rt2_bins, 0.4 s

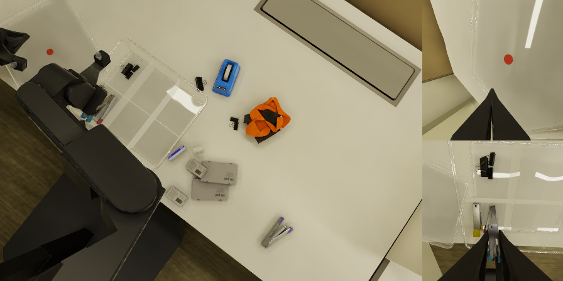R 414 119 92, 9 1 -100, 5 -100 0, 18. L 431 412 53, 70 1 -71, -71 0 -70, 0. Camera 432 -232 832, 10 7 -99, 60 -80 0

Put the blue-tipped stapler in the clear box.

0 130 129 112 128 126 130 243 128 128 128 128 128 128 255
